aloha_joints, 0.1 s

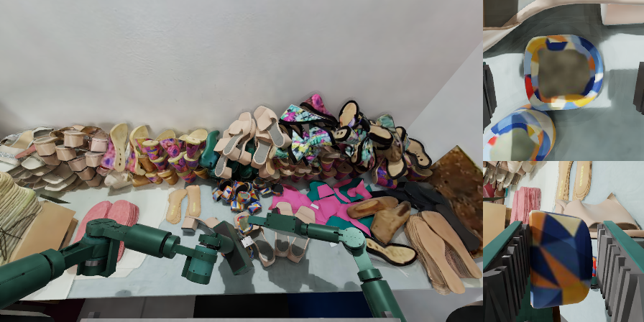R joints -111 103 96 -111 55 65 -9, 337 -46 181, 34 84 -43, 16 -50 -85, 32. L joints 47 94 -1 -84 -28 74 -44, 270 -11 74, 18 -29 -94, -88 -47 -2, 70. Torso joints 19. Base. Camera 60 -1 836, 64 0 -77, 0 -100 0
[0.825, 1.649, -0.009, -1.469, -0.482, 1.299, -0.768, 0.88, -1.944, 1.793, 1.682, -1.935, 0.953, 1.131, -0.161, 0.40, 0.019, 0.000, 0.000, 0.000]

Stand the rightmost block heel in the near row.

[0.834, 1.640, -0.028, -1.496, -0.472, 1.314, -0.744, 0.87, -1.944, 1.793, 1.682, -1.935, 0.953, 1.131, -0.161, 0.33, 0.019, 0.000, 0.000, 0.000]
